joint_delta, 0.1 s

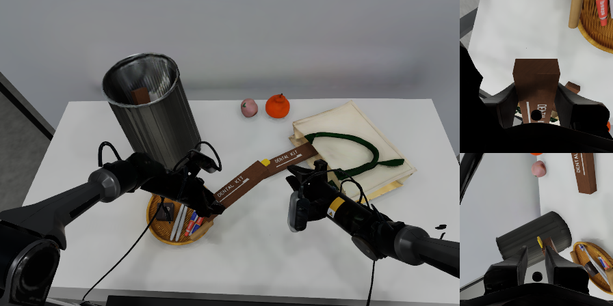R joints 24 95 -29 -14 -39 -62, 330 -69 231, 73 59 -34, -47 8 -88, 22. L joints -15 94 -49 -46 45 63, 273 115 185, 7 -57 -82, 73 59 -34, 44. Camera -9 7 851, 54 10 -84, 7 -99 -8

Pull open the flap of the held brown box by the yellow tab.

R505505493508505470501 L500500500500500500497
